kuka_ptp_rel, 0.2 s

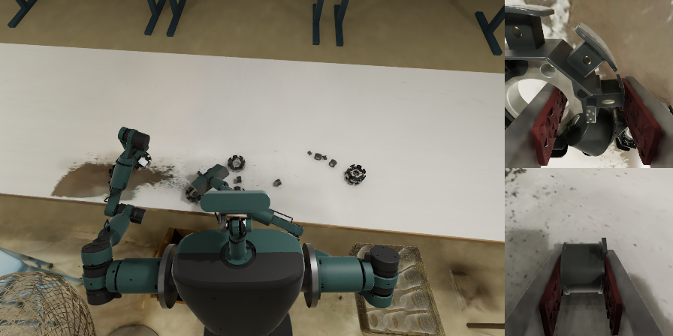R joints 161 -134 34 36 -4 -50 -146, 486 204 22, 59 51 -63, 66 -75 0, 20. L joints -152 -79 110 -91 -11 123 100, 517 490 58, 9 19 -98, -89 45 1, 30. Camera -111 -43 1155, 48 1 -88, -1 -100 -1

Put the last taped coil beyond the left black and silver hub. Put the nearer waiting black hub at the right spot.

R: PTP_REL {A1 -0.29, A2 0.36, A3 -0.05, A4 -0.06, A5 -0.02, A6 0.50, A7 -0.10}
R: GRIP(0.0)
L: GRIP(0.0)
